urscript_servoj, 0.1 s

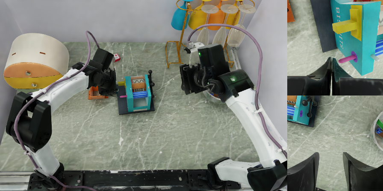R joints 22 71 79 -55 1 0, 285 -190 273, 64 25 -73, 37 -93 0, 39. L joints -28 100 76 -37 6 -32, 340 85 120, 38 -33 -87, -2 -94 34, 0. Camera -180 3 960, 52 -4 -85, -2 -100 3
servoj([0.3925, 1.2423, 1.3872, -0.9662, 0.0091, 0.0044]) # right
rq_move(142) # right
servoj([-0.4950, 1.7469, 1.3264, -0.6496, 0.0978, -0.5566]) # left
rq_move(255) # left

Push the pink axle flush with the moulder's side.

servoj([-0.5219, 1.7847, 1.3563, -0.6700, 0.0820, -0.5803]) # left
